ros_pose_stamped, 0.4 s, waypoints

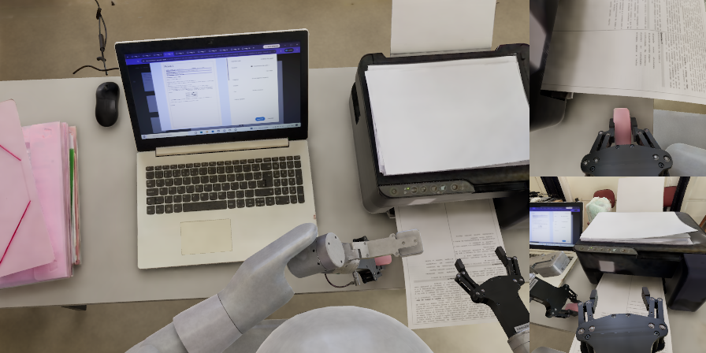R 246 -325 191, 92 25 -30, 25 -97 -3, 71. L 280 -174 33, 9 -58 -81, -99 -16 0, 26. Camera 103 60 1147, 31 -1 -95, -3 -100 0
right_pose: {position: {x: 0.2464, y: -0.3255, z: 0.1906}, orientation: {x: -0.801, y: -0.096, z: -0.584, w: 0.086}}
right_gripper: {position: 0.0706}
left_pose: {position: {x: 0.2798, y: -0.1744, z: 0.0332}, orientation: {x: 0.725, y: -0.617, z: 0.234, w: 0.200}}
left_gripper: {position: 0.0256}

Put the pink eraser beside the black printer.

left_pose: {position: {x: 0.2757, y: -0.1795, z: 0.0232}, orientation: {x: 0.725, y: -0.616, z: 0.234, w: 0.200}}
left_gripper: {position: 0.0000}
